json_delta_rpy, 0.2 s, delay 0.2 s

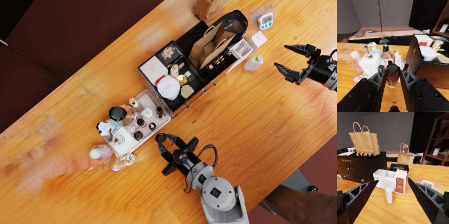R 461 -298 171, 92 27 -28, 28 -96 -1, 82. L 504 232 199, 86 12 -50, 14 -99 1, 27. Camera 476 222 918, 11 -9 -99, -63 -78 0

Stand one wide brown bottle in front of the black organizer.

{"left": {"position": {"x": -9.0, "y": -27.0, "z": -9.6}, "rotation": {"roll": -0.2, "pitch": -0.2, "yaw": -3.1}, "grip": 0.00}}
